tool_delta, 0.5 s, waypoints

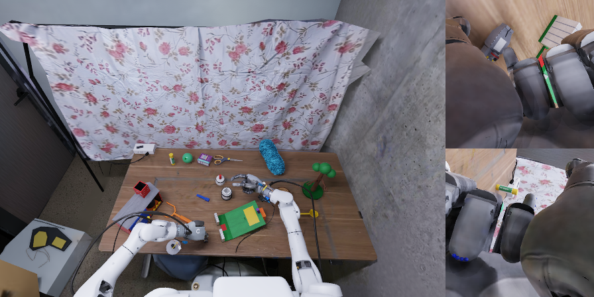R 62 1034 660, -98 6 -20, 13 -56 -82, 46, tips -62 -140 231, -59 -196 231, -26 -143 131, -7 -150 124, 12 -154 121. L -130 1194 441, -12 90 43, 95 -1 30, 47, tips -58 137 228, -58 194 228, -20 146 129, -1 149 124, 18 153 119. Camera 1251, 0 75 66, 100 0 0

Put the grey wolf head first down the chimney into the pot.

R500500500500500500502t500499500i500500500m500500500r500500500 L488507492494496510502t500500500i500500500
